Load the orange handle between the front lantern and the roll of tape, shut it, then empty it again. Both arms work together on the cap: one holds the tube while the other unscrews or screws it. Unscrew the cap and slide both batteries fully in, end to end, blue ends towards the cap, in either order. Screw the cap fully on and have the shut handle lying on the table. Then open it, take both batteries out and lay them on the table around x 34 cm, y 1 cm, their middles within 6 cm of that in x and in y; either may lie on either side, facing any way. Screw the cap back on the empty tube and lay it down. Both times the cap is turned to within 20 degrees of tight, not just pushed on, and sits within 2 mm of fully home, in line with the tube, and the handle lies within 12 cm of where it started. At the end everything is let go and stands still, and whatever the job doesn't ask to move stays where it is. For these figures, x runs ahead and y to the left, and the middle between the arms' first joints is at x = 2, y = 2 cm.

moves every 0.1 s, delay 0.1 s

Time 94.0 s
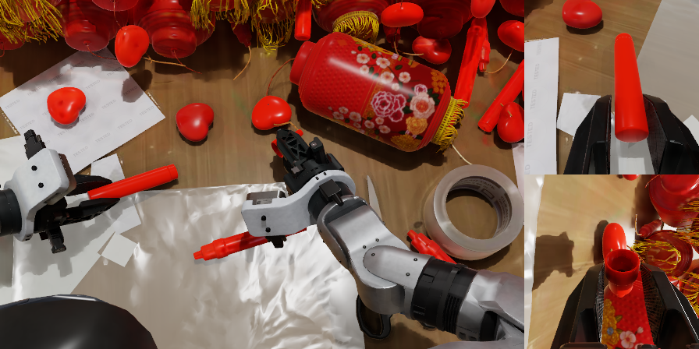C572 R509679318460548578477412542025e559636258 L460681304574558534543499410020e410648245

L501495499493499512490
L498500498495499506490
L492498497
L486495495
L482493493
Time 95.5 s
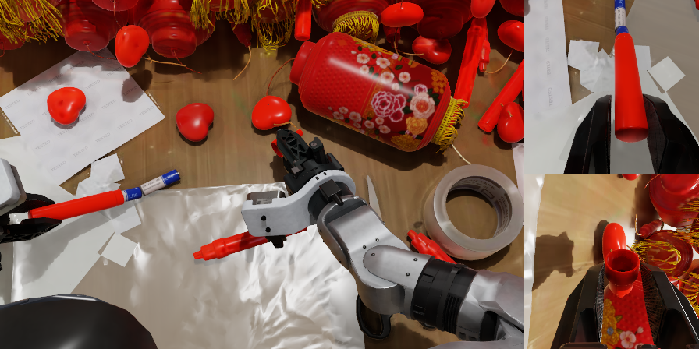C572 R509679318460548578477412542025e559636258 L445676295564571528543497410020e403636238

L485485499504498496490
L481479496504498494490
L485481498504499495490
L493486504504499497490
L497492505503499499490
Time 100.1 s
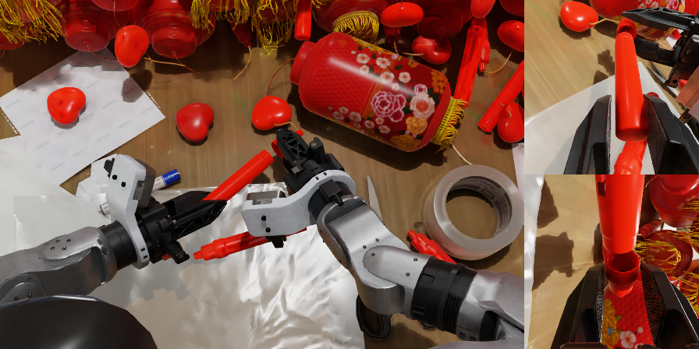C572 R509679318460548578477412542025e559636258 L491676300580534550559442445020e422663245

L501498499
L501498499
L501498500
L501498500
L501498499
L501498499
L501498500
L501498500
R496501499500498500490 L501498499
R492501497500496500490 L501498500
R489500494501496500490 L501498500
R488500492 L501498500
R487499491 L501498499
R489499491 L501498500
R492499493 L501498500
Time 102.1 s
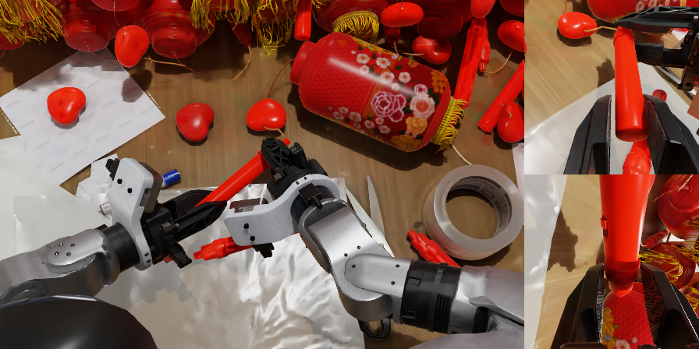C572 R505679315463556574468417547025e557637261 L491676300577536552564456437020e422662246

R495502495489497493490 L500500500519502516490
R495502495489497493490 L500500500519502516490
R496502495489497493490 L500500500519502516490
R495503495488497493490 L500500500518502516490
R495503495488497492490 L500500500518502516490
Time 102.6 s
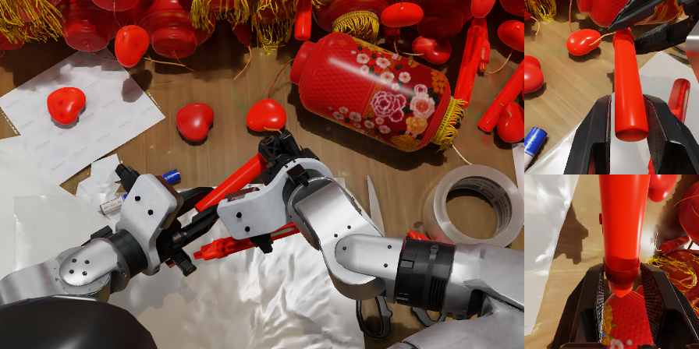C572 R505679315470570564458430557025e556634265 L491676300570538560568490427020e421661247

R495503495488497492490 L499500500518502516490
R495503495488497492490 L499501500519502517490
R495503495488497493490 L499501501519502517490
R496503496489497492490 L499501501519502517490
R496503496489497492490 L500501500519502516490
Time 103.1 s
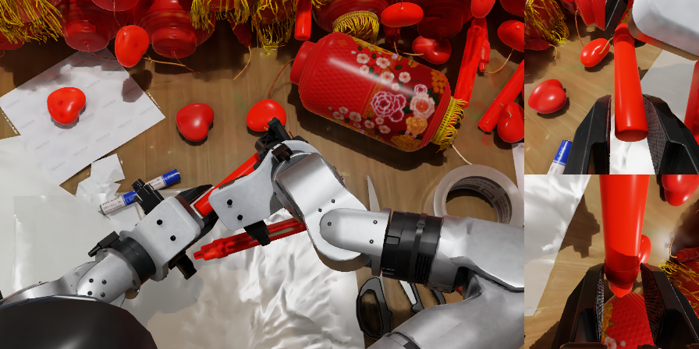C572 R505679315479582553448445565025e553632270 L491676301563538568563526427020e421659250

R496503496489497492490 L499500500519501516490
R497503496488497492490 L500499500519502516490
R498503496488498492490 L500499500519502516490
R501503498491499494490 L500499500513502511490
R503502500495499497490 L501499499506501505490
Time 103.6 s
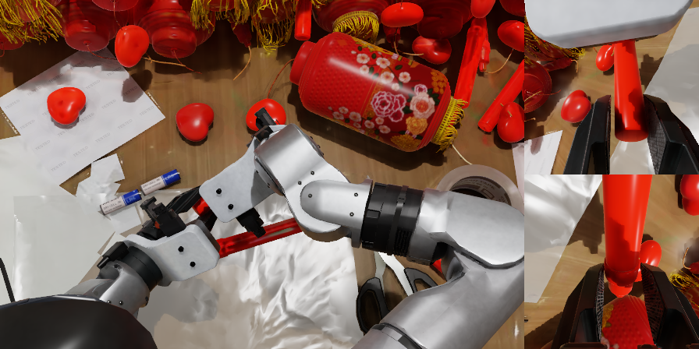C572 R505680315488591541441461570025e549631275 L490677301556534575551557436020e421657253

R504501502 L501498499
R504500504e502503498 L501496500
R505499505e502503498 L501496500
R506499507 L501495501
R506498507 L501495501
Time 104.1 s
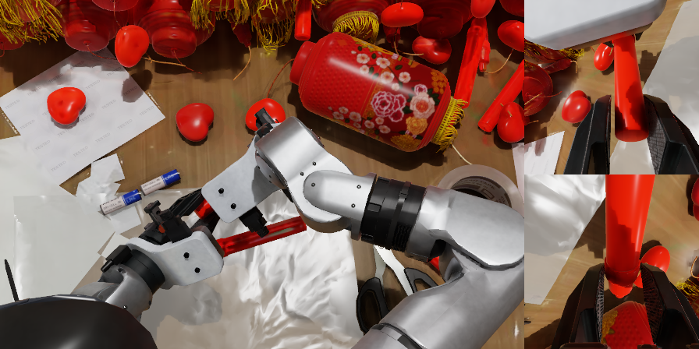C572 R505681314488593536438465570024e549632275 L491678301556534576549560437020e422657254

R506498506 L501495500
R507498505500503499490 L501495500
R507498505500503499490 L501496500
R507498505501503499490 L501496500
R507498505501503499490 L501495501
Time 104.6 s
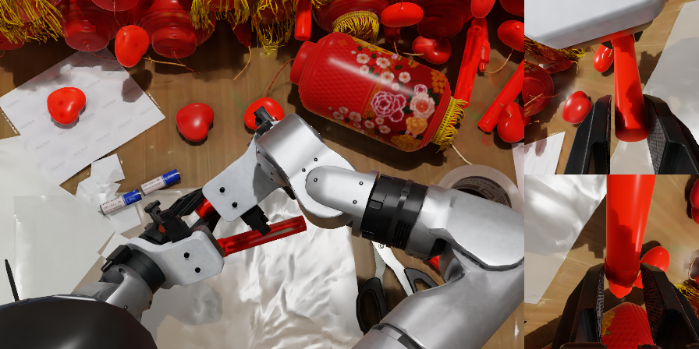C572 R505681315487593535437465569024e549632275 L491677301556534576549560437020e422657254

R507498505501504499490 L501495500
R507498505501504499490 L501496500
R507498505501504499490 L501496500
R507498505501504499490 L500496501
R507498505501503499490 L500496501
R507498505501503499490 L501496500
R507498505501503499490 L501496500
R507498505501504499490 L500496500
R503499503501502500490 L500498500501500500526
R499501500500500500490 L500500500500500500526
R497500500 L499501500500500500521
R493499498500497501490
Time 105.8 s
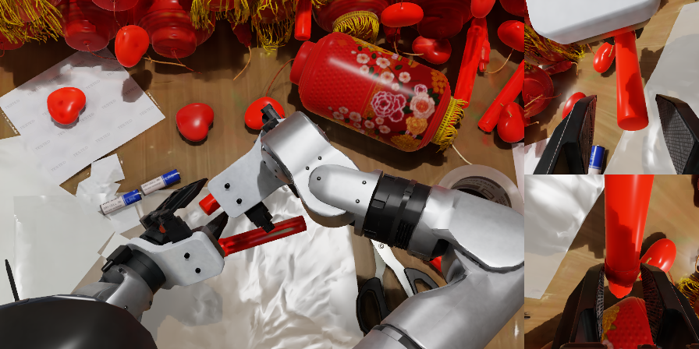C572 R507681315489593535439466571024e549632275 L491677301556534575549560437043e421657253

R495499499 L487499491
R495498500 L476497482
R495498500 L479494480500500499500
R500500499501490499490 L482486486496501492500
R505502498501483496490 L477484493491501488500
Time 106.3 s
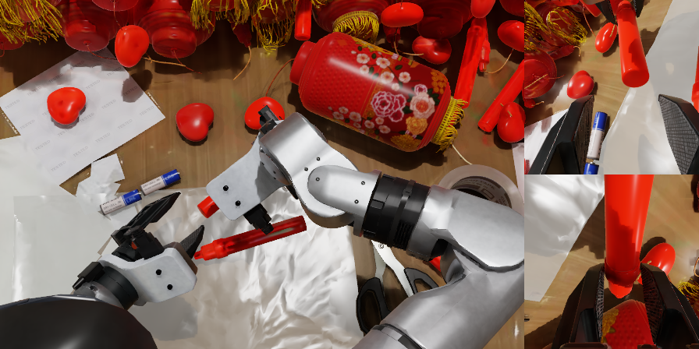C572 R506681315488593535437466570024e549631274 L483678296555536575549559436045e415654248

R508505497500478495490 L472482499487501485500
R507506497500477495490 L478478501487502482500
R508506496499477494490 L478479503487501482500
R508506496499476494490 L476481504486500482500
R509505496500476494490 L485486504491500488500
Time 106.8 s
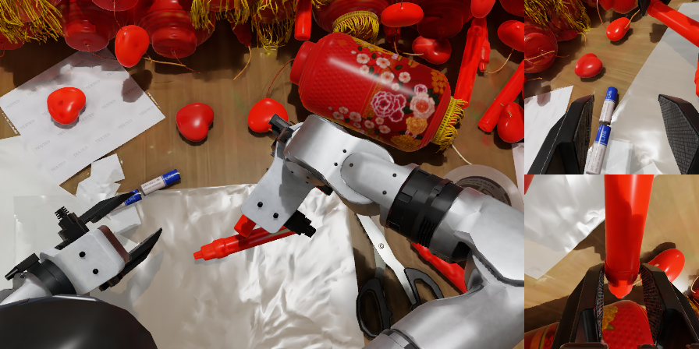C572 R512684314486594532417471548024e552628271 L471672295563538567558534426045e405643238

R510505497500477494490 L493491504497499493500
R509505497500477494490 L499496502
R509505497499477494490 L498499502
R513507495499478493490 L498500502
R516508494498478492490 L498500502
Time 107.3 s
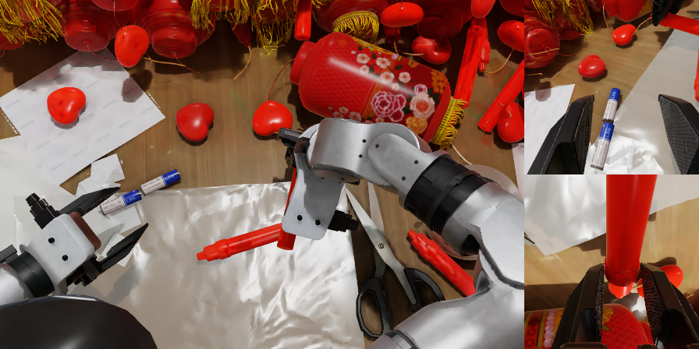C572 R516685314483594528404477517024e553626271 L469669295567536565561525425045e403640236

R515514494498480493490 L497500502
R513519495498483493490 L497500502
R508516496499490495516 L497500501
R506511495498495497515 L497500501
R501505496498498499512 L497500501
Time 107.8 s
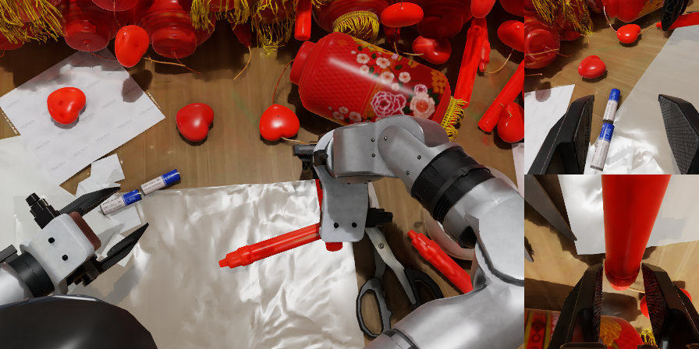C572 R521689313484595525401485493032e553626271 L469669295567536565561524425045e403640236

R501504496 L498500502
R501504496 L498500502
R501504496 L498500502
R502494494 L497500502
R503485493 L497500502
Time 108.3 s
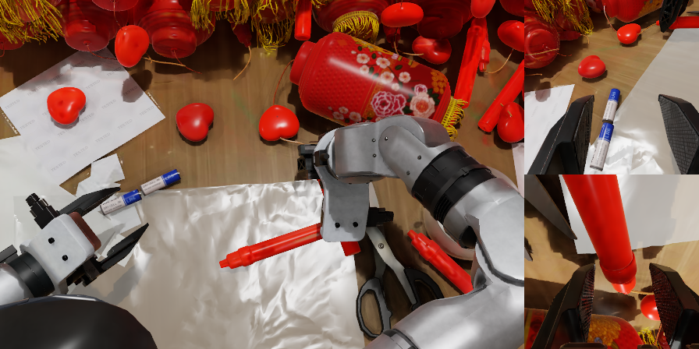C572 R521689313484596525401485493038e553625271 L469669295567536566561524425045e403640236

R500479492 L498500501
R494485495e503498496 L498501501
R494487496e502499497 L498501501
R494487497 L498501501
R495485498 L498501501
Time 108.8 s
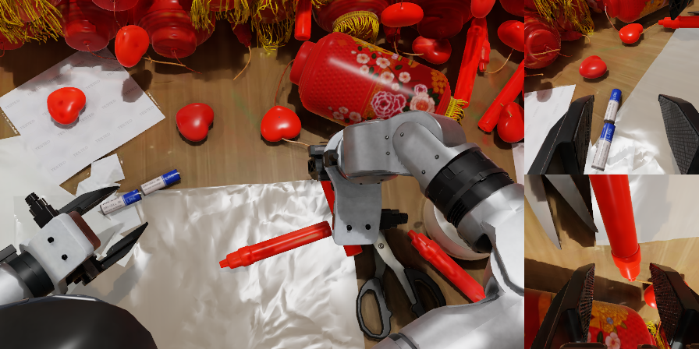C572 R524684311487596524401488493039e554623269 L469669295566536566561525425045e403640236

R495488497 L498501501
R494490498
R494491498
R495491498
R496491498
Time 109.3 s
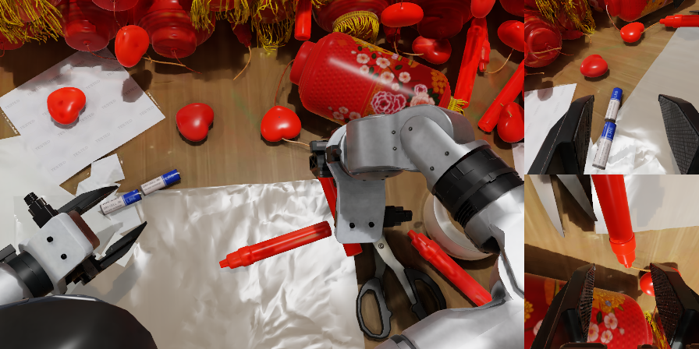C572 R524680310487596524401488493039e555621268 L468669296566536566562525425045e403640236

R495492498
R495494499
R494496499
R495497500
R495498500
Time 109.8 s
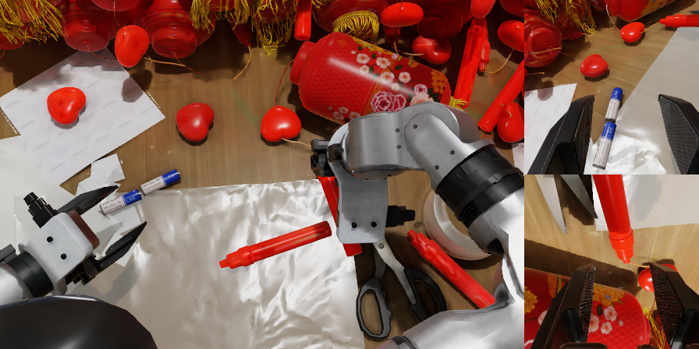C572 R524678310486596523401488492039e555620267 L468669296566536566562525425045e403640236

R495498500
R495498500
R495498500
R495498500
R495498500
R495498500
R495498500
R495498500
R497499500
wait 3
L514505495494504503500
L528509491489508506500
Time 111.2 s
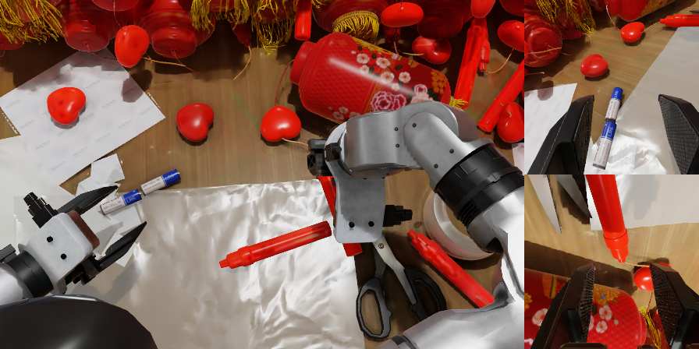C572 R523677310485596523401487492039e555620268 L468669296566536566561525425045e404640237

L529510488489508506500
L528515485487508508500
L531516485486509509500
L528512487488508507500
L524516487487507508500
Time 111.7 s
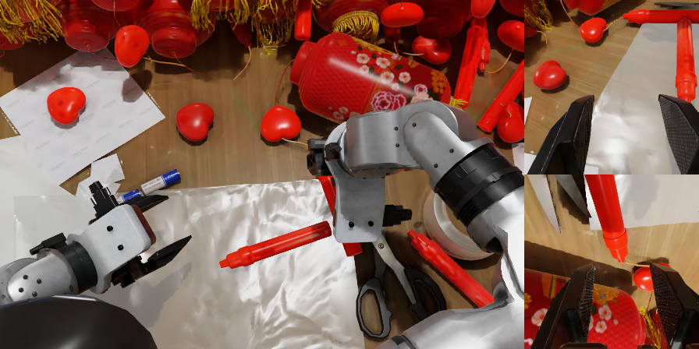C572 R523677310485596523401486492039e555620268 L482672292570551550549517414045e409644249

L523516489487506508500
L525513489488507507500
L513511493492504506500
L511508495494503505500
L512506496495504504500
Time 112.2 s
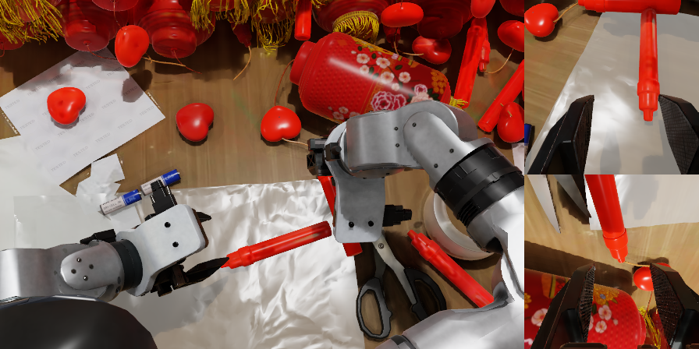C572 R523677310485596523401486492039e555620268 L492677288569564535540507409045e418646260

L514505495495504504500
L510505496495503504500
L509504497496503503500
L507503498497502502500
L506502498498502502500
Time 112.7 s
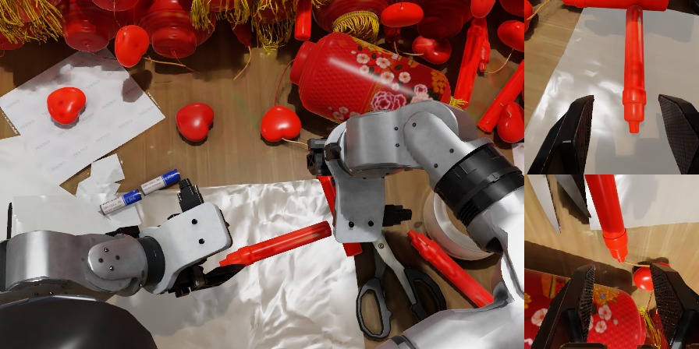C572 R523677310485596523401486492039e555620268 L497679286567569527536502407045e423646264

L506501497498502502500
L507501498498502502500
L508501498498502501500
L506501499
L503500499
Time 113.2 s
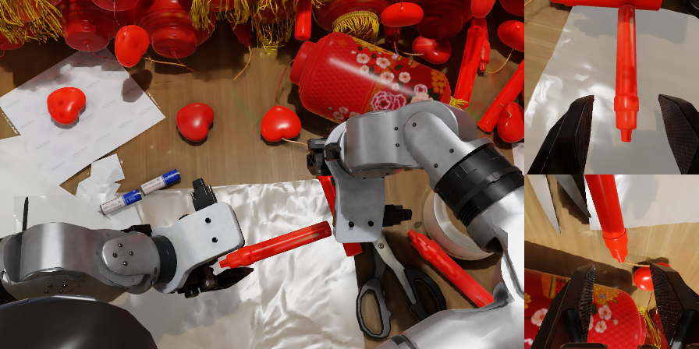C572 R523677310485596523401486492039e555620268 L499680286567571523534498406045e426646266

L502499499
L502498499
L502498499
L503498499
L503498499
L502498499
L502498500
L502498500
L502498500
L502498500
L502498500
L502498500
L509504502
L517510503501502500500
L521515507
L521517507
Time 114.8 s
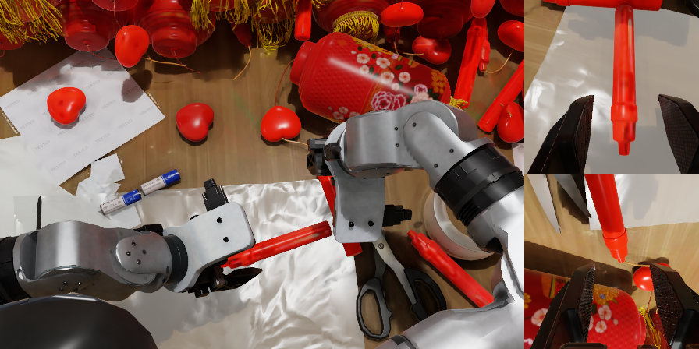C572 R523677310485596523401486492039e555620268 L502682286566571522533498406045e429648267

L515514506
L510509504
L506505503
L506503501
L505501500500502500460
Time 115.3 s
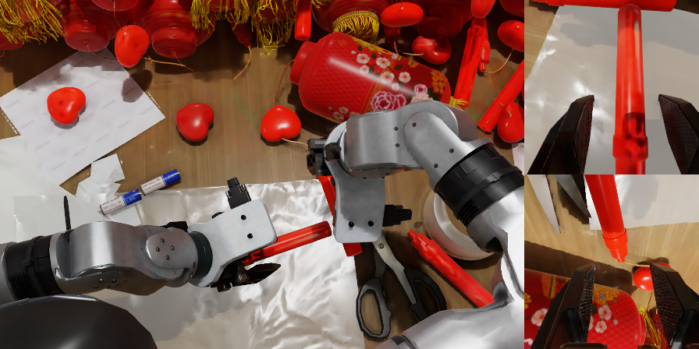C572 R523677310485596523401486492039e555620268 L507688288566572523534499406045e434650268

L504499499500502500460
L504498499501502500470
L504497500502501500482
L503497500502501500482
L503497500501501500482
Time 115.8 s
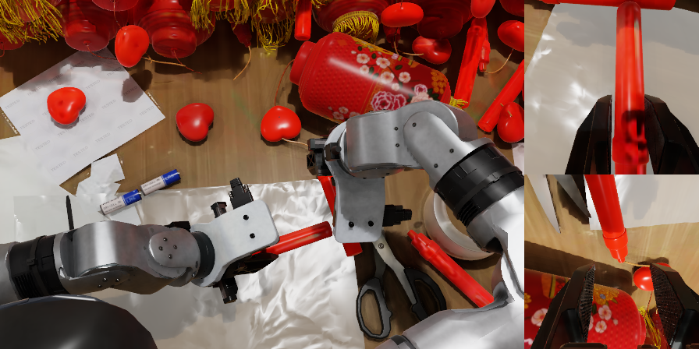C572 R523677310485596523401486492039e555620268 L507688288566572522534498406019e434650268

L501490500
L498482501501502499490
L492482502501504499490
L485487504501504499490
L486498504501504499490
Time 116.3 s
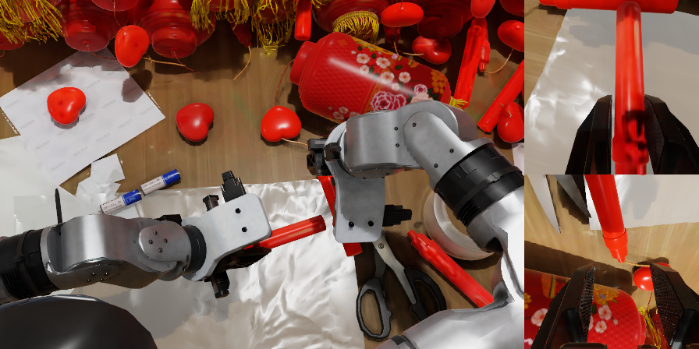C572 R523677310485596523401486492039e555620268 L504685289565573521533498406019e432648268

L491504503502504498490
L499506501502503498490
L501506500
L503502501501501499524
L504499500501502499525
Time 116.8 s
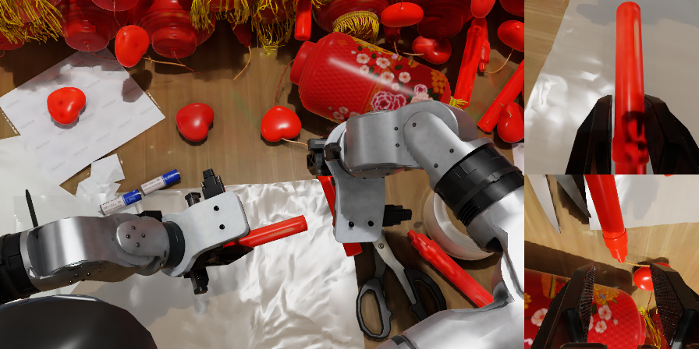C572 R523677310485596523401486492039e555620268 L500688290567572520531498405021e428647267

L503498500501501500519
L503498500
L503498500
L503497500
L503497500
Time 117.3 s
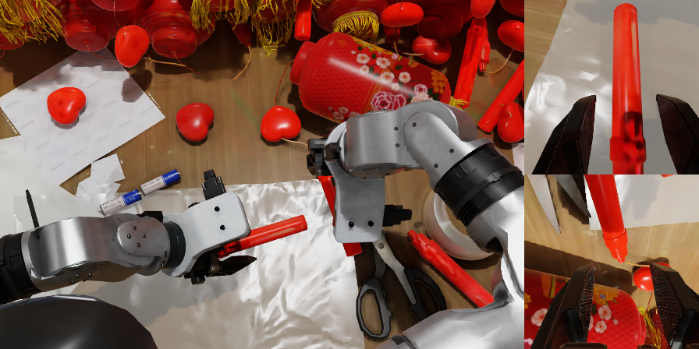C572 R523677310485596523401486492039e555620268 L500688290567572519530498405042e427647266

L493483497
L483468494
L478457491
L479454488501503498500
L489469491500503498500
L499483493500503498500
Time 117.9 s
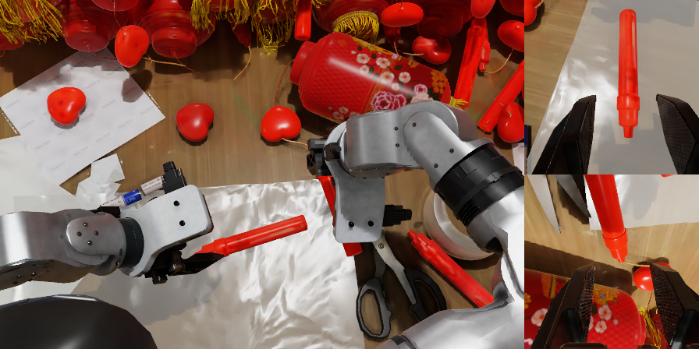C572 R523677310485596523401486492039e555620268 L490676288566572521531499405042e420640265

L504494497
L503495499
L502496500
L502496501
L502496501
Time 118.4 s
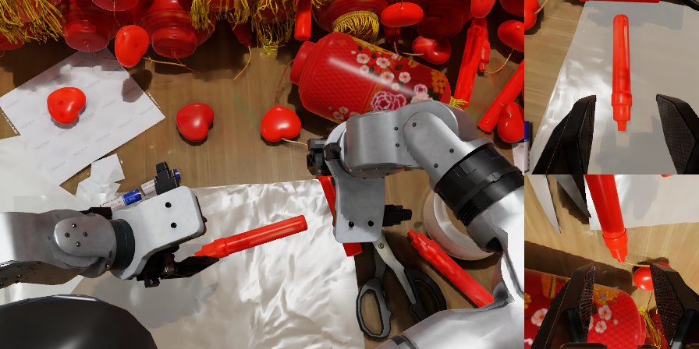C572 R523677310485596523401486492039e555620268 L490674287567572519530498405042e418639264

L502496501
L502496501
L502497501
L502498500
L502498500
L502498500
L502498500
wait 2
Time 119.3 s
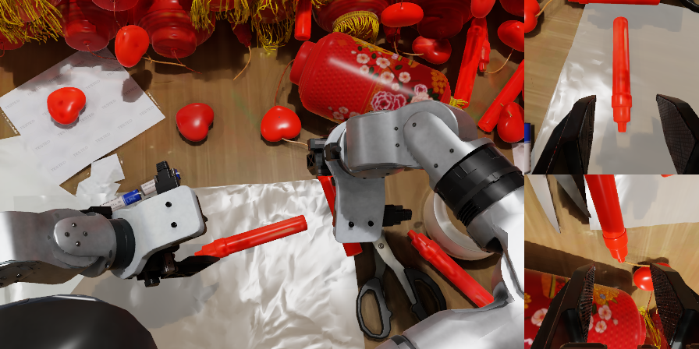C572 R523677310485596523401486492039e555620268 L490673287567571519529498404042e419639264

hold
hold
hold
hold
hold
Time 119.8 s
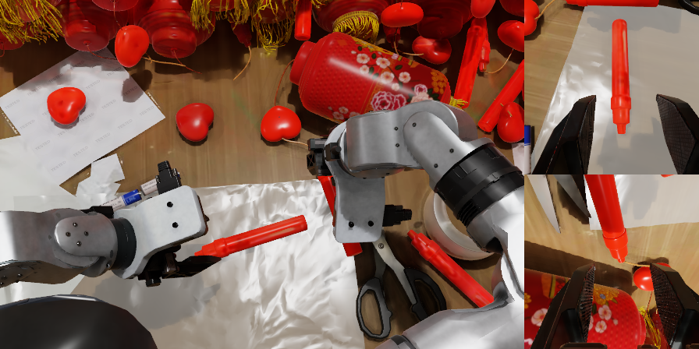C572 R523677310485596523401486492039e555620268 L491673287567571519529498404042e419639264

hold
hold
hold
hold
hold
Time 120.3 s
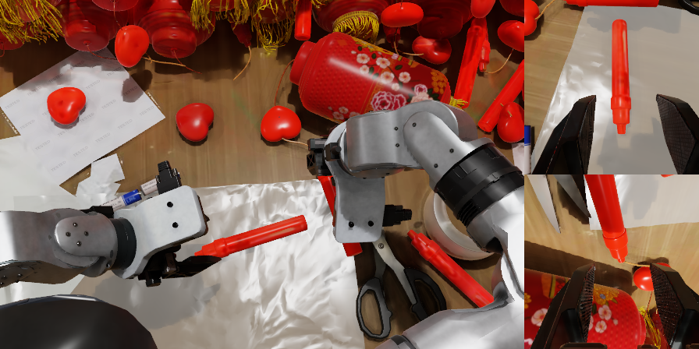C572 R523677310485596523401486492039e555620268 L491673287567571519529498404042e419638265

hold
hold
hold
hold
hold
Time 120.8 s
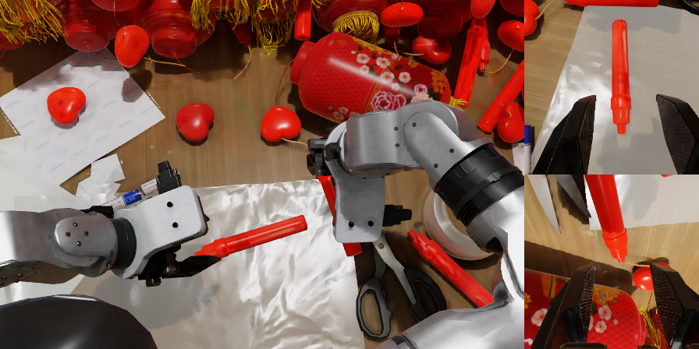C572 R523677310485596523401486492039e555620268 L491673287567571519529498404042e419638265

done
